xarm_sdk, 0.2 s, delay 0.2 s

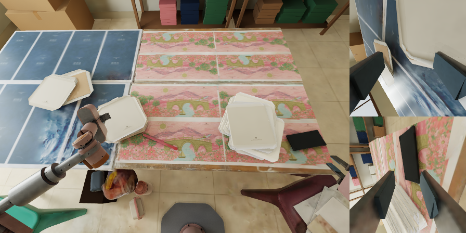R 442 -519 105, 79 -3 -61, -61 1 -79, 32. L 619 469 137, 62 33 -71, -65 -30 -70, 62. Camera 318 93 757, 44 4 -90, 3 -100 -3
right.set_servo_cartesian([442.2, -519.4, 105.4, -127.6, -0.8, -91.7])
right.set_gripper_position(348)
left.set_servo_cartesian([619.3, 469.1, 136.7, -135.6, 1.8, -63.4])
left.set_gripper_position(677)

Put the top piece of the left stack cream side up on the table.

right.set_servo_cartesian([442.6, -519.3, 105.1, -127.7, -0.7, -91.7])
right.set_gripper_position(355)
left.set_servo_cartesian([702.1, 429.2, 120.6, -115.5, -0.2, -59.5])
left.set_gripper_position(764)
